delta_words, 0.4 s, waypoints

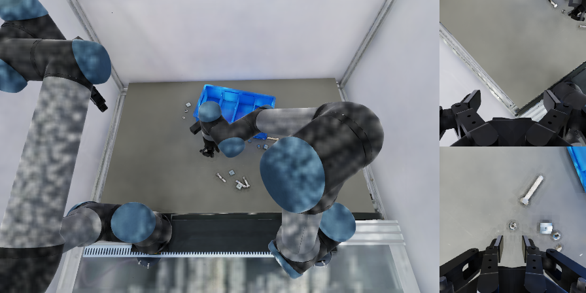R -57 918 478, 0 100 0, 71 0 70, 28. L -396 552 465, 2 100 1, 77 -1 -64, 85. Camera 967, -3 88 48, 100 4 0

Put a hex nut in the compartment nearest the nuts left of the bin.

R left 10 down 11 away 11 tipaway 0 open 1 L right 0
